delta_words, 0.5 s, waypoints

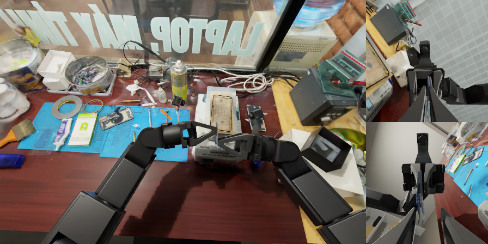R 106 424 174, -99 -5 11, 1 87 49, 35. L 83 400 201, 99 -5 10, 1 -87 -50, 5. Base. Camera 630, 0 87 49, 100 0 0

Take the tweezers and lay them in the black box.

R left 3 up 3 near 1 tipaway 1 tipleft 1 open 1 L right 4 up 1 near 1 close 5 B500500500
